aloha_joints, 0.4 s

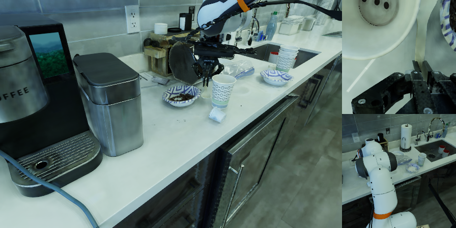R joints 6 37 -1 -87 0 125 42, 707 70 55, 0 -1 -100, 59 81 -1, 10. Camera 91 566 404, 74 -40 -55, -46 -89 2
[0.111, 0.639, -0.012, -1.522, 0.000, 2.185, 0.725, 0.12]

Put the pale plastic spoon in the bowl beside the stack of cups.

[0.104, 0.564, -0.012, -1.332, 0.011, 1.910, 0.711, 0.00]
